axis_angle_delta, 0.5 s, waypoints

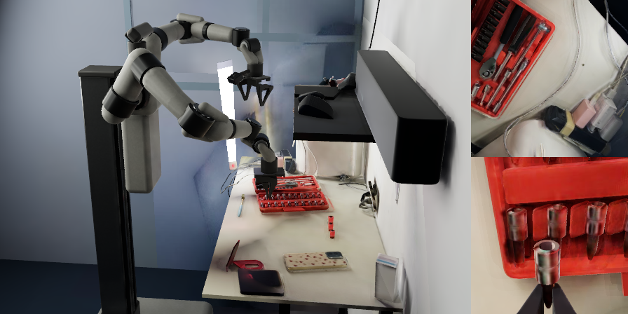R 424 -36 61, 1 0 -100, 99 13 1, 5. L 355 175 339, -3 1 -100, -70 71 2, 89. Camera 489 -1752 825, -10 93 -34, 99 10 0

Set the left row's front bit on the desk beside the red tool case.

right position: 3.7 -7.4 -0.2; rotation: -0.05 0.03 -1.00 4.5; gripper: 0.0
left position: 0.0 0.0 0.0
